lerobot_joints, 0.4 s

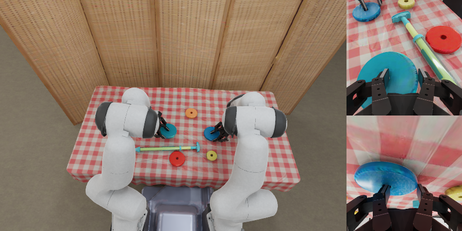R joints 4 32 -17 -125 60 119 -26, 478 -224 27, -9 68 -73, -98 -18 -5, 46. L joints -23 25 20 -129 -62 120 110, 461 95 66, -19 -65 -74, -94 34 -5, 50. Camera -182 23 1198, 57 2 -82, 5 -100 1
{"right_j1.pos": 4.4, "right_j2.pos": 32.0, "right_j3.pos": -16.9, "right_j4.pos": -124.7, "right_j5.pos": 59.9, "right_j6.pos": 118.8, "right_j7.pos": -25.6, "right_grip.pos": 55, "left_j1.pos": -23.3, "left_j2.pos": 25.4, "left_j3.pos": 19.9, "left_j4.pos": -128.6, "left_j5.pos": -61.9, "left_j6.pos": 119.8, "left_j7.pos": 110.2, "left_grip.pos": 58}

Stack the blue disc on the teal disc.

{"right_j1.pos": 4.6, "right_j2.pos": 26.8, "right_j3.pos": -17.6, "right_j4.pos": -126.3, "right_j5.pos": 56.5, "right_j6.pos": 117.2, "right_j7.pos": -21.8, "right_grip.pos": 35, "left_j1.pos": -22.6, "left_j2.pos": 33.4, "left_j3.pos": 17.2, "left_j4.pos": -121.8, "left_j5.pos": -65.5, "left_j6.pos": 120.4, "left_j7.pos": 111.0, "left_grip.pos": 42}
